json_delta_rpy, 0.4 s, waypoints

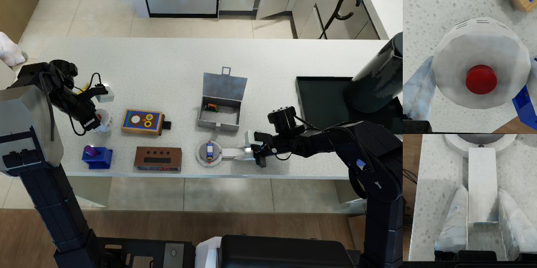R 332 -31 16, -2 82 -58, 100 3 0, 26. L 403 413 65, 10 -14 -99, -77 -64 1, 74. Camera 72 74 691, 43 2 -90, 4 -100 0

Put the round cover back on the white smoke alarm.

{"right": {"position": {"x": 0.2, "y": 0.0, "z": 0.0}, "grip": 0.00}, "left": {"position": {"x": -51.0, "y": -151.6, "z": 47.6}, "rotation": {"roll": 0.0, "pitch": -0.6, "yaw": 18.2}, "grip": 0.33}}
